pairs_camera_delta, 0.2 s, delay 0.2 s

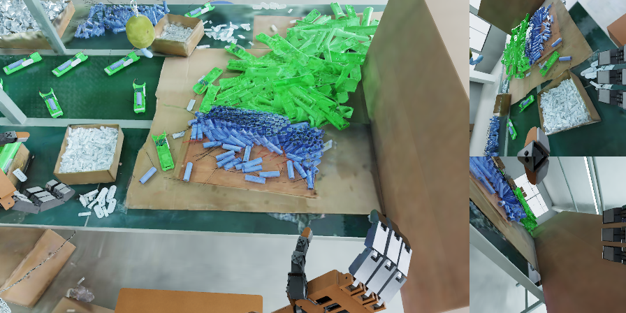R 232 196 737, 3 -59 81, -100 0 3, 114, tips -129 -30 147, -226 -162 111, -204 -195 108, -176 -221 96. L -554 -17 835, 42 -65 64, 76 63 14, 114, tips -133 41 141, -208 171 111, -183 201 110, -151 223 98. Camera 884, -3 -56 -83

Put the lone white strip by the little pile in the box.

R: position x=+2 y=+1 z=+0 thumb thumb_x=+0 thumb_y=+0 thumb_z=+0 middle middle_x=+0 middle_y=+0 middle_z=+0 ring ring_x=+1 ring_y=+0 ring_z=+1 | L: position x=+2 y=+72 z=+16 rotation rx=-4.3 ry=-2.7 rz=-32.2 grip=-1 thumb thumb_x=+0 thumb_y=+0 thumb_z=+0 index index_x=+0 index_y=+0 index_z=+0 ring ring_x=+0 ring_y=+0 ring_z=+0
